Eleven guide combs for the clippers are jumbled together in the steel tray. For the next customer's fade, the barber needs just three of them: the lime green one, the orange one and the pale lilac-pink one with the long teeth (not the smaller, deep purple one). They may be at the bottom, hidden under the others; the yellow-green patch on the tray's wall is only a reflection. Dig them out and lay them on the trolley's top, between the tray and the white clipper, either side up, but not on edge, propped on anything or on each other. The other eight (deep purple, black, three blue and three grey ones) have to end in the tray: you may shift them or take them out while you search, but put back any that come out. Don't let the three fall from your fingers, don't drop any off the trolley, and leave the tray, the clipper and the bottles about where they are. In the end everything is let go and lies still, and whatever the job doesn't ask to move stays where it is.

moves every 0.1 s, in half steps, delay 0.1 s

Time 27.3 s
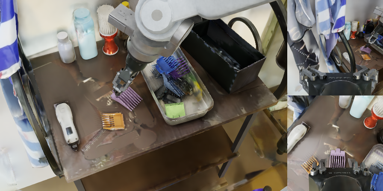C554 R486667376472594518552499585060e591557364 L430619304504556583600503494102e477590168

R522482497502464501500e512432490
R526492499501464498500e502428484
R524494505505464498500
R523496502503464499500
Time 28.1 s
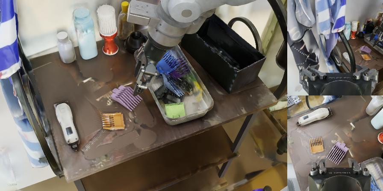C554 R494663373467594502500498600060e595541361 L430619304504556583600503494102e477590168

R525498503503466499500
R526498503502464501500
R528498500500464500500
R526496503503464499500
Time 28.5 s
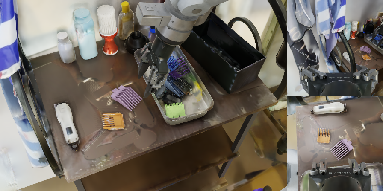C554 R499663372468594494473497596060e595538360 L430619304504556583600503494102e477590168

R525496503503464499500
R523498500502464501500e516510508
R525498501502464501500e523520513
R523498496499464502500
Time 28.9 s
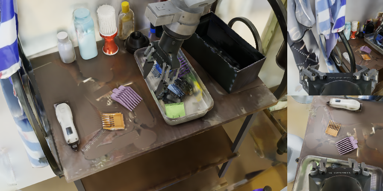C554 R505663372471595487448496586060e596538360 L430619304504556583600503494102e477590168

R521498495499464502500
R524498498500464500500e516518510
R526500499502464501500e519524511
R520498497499466502500
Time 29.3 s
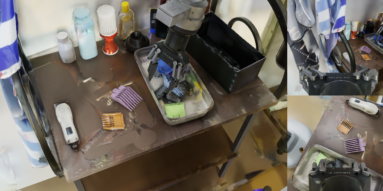C554 R510663372475595480427495568060e599540362 L430619304504556583600503494102e477590168

R523498496500464500500
R522498499502464501500
R523500496502464501500e514524509
R522502497502464501500e515530512
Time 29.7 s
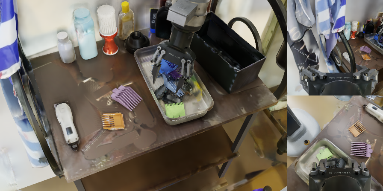C554 R514663371481595475412494547060e600542363 L430619304504556583600503494102e477590168

R517500494499464502500
R516500497499464502500
R514500497500462500500
R512508496500476500500e505528508
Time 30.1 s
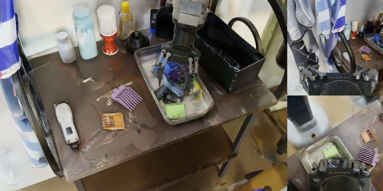C554 R518663370487595471403493522060e601546364 L430619304504556583600503494102e477590168

R508512495500488500500e517532511
R507514492
R505510491500496500500
R507508494500494500500
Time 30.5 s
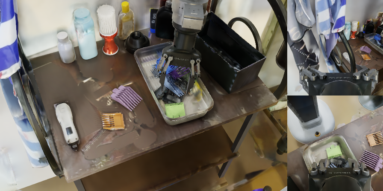C554 R520666370490595471401493513060e602551365 L430619304504556583600503494102e477590168

R507508494e516524508
R508510496500496500500e518530509
R505508493
R504504495
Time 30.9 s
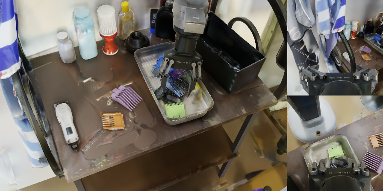C554 R521668369491595471401493510060e604554366 L430619304504556583600503494102e477590168

R503502497
hold
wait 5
R499508496501486503500
R498514489501474504500
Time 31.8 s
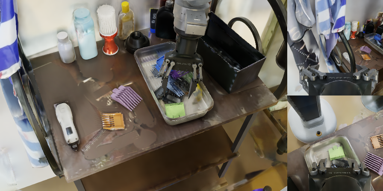C554 R522668368491595470401493508060e604555366 L430619304504556583600503494102e477590168

R496530482499484502500
R495542483e496540505
R498540487e502540505
R498528487
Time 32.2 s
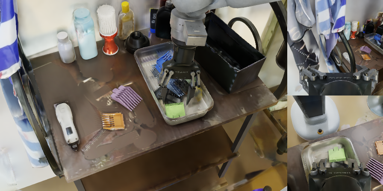C554 R521674366492595470400492499060e603559367 L430619304504556583600503494102e477590168

R498512495499500502461
R498504499499500502461
R500500500500500500470
R502500501500500500472
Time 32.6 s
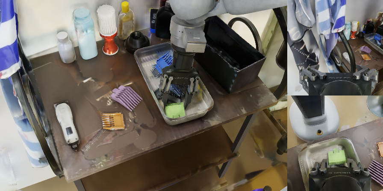C554 R521677365492595470400491499050e603562367 L430619304504556583600503494102e477590168

R502500501500500500472
R500500500500498500472
R500486500
R500472500
R497450501
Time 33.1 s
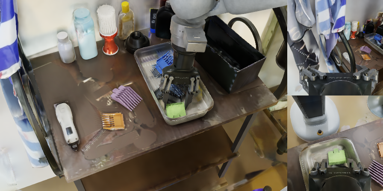C554 R521676364492595469400491498050e603561367 L430619304504556583600503494102e477590168

R499436502
R499426504
R499422502
R499450502
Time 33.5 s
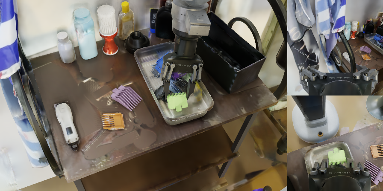C554 R521663364492595469400491498050e605555367 L430619304504556583600503494102e477590168

R499480502
hold
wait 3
R480504503496516499490
R460506505492532499490
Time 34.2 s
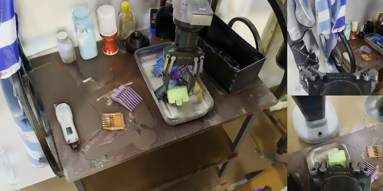C554 R520659365491595469400491500050e606553366 L430619304504556583600503494102e477590168

R451510506492538499490
R450510507493538502490
R449508507493538502490
R449508507491538501490
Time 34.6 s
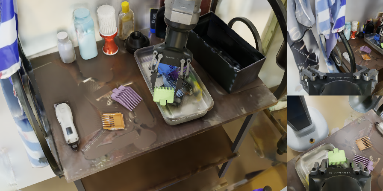C554 R511661365483593467404492527050e603556366 L430619304504556583600503494102e477590168

R449508507491538501490
R449510507493538502490
R449510505493538502490
R450508503491536501490
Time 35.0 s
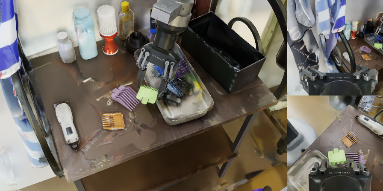C554 R502662367474591468416494553050e601560367 L430619304504556583600503494102e477590168

R449508505492536504490
R449508507493538506490e501532503
R449510505493538506490
R451510501493538506490
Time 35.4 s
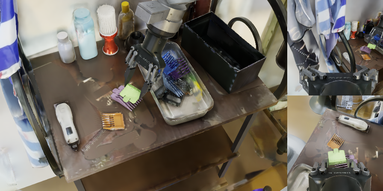C554 R491664368463589472434496575050e600565367 L430619304504556583600503494102e477590168

R451508501493536506490
R452508502493536508490
R454508504493538508490
R455510501493538506490e492504499
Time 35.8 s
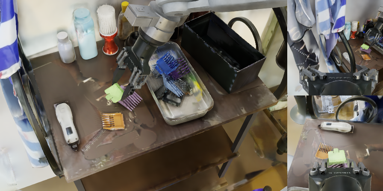C554 R481666370452586480457497590050e601571367 L430619304504556583600503494102e477590168

R460510498493536506490e488494498
R469512504497534503490
R476524502497522503490
R479532494497510503490e476500495
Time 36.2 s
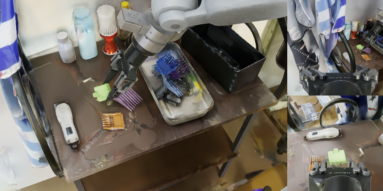C554 R473668371445583490481499598050e599573367 L430619304504556583600503494102e477590168

R484532498499506502490e468482495
R489526507
R491520507503504499490
R490516505
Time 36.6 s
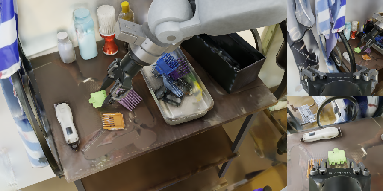C554 R470673370444582492485500599050e595573366 L430619304504556583600503494102e477590168

R494514500e480482497
R496512501e480474497
R500512506
R501510504
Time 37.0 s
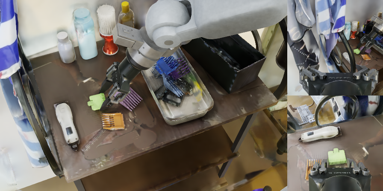C554 R470676370444582492486501599050e592571366 L430619304504556583600503494102e477590168

R499510502
R497510501
R497506501499500502514e490492498
R497502501499500502513e492488499
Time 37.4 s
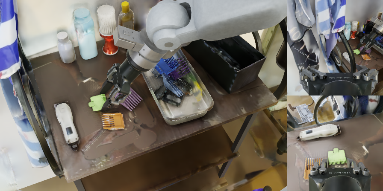C554 R470678370444582492487501599051e592572365 L430619304504556583600503494102e477590168

R501500504503500499511
hold
hold
hold
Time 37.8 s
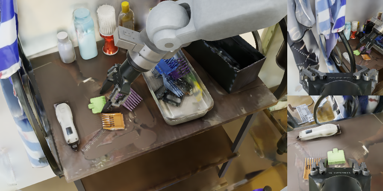C554 R470678370444582492487501599061e591570365 L430619304504556583600503494102e477590168

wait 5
R508480501
R515460501
R521440506499500502510
R526434505499500502510
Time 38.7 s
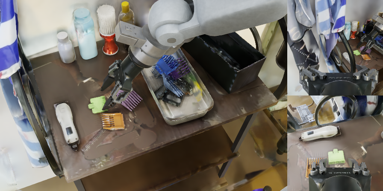C554 R471673370444582492487500599062e593566366 L430619304504556583600503494102e477590168

R530426505500500500521
R531420503500500500516e535432498
R519448501500500500511e520452497
R510484502
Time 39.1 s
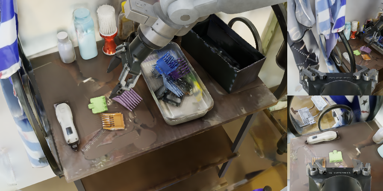C554 R476659372443582493487500599082e600557366 L430619304504556583600503494102e477590168

R506504496
R503504497
R503502499
hold
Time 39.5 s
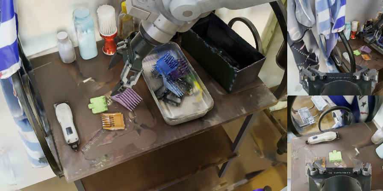C554 R477658372443582493487500599084e601555366 L430619304504556583600503494102e477590168

hold
hold
hold
hold
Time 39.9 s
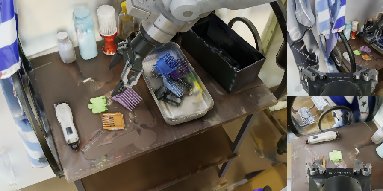C554 R477658371444582493487500599084e601555366 L430619304504556583600503494102e477590168

hold
hold
hold
hold
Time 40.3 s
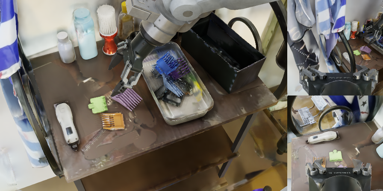C554 R477658371444582493487500599084e601555366 L430619304504556583600503494102e477590168

hold
hold
hold
hold
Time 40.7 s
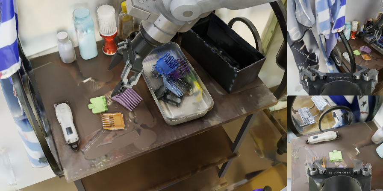C554 R477658371444582493487500599084e601555366 L430619304504556583600503494102e477590168

done
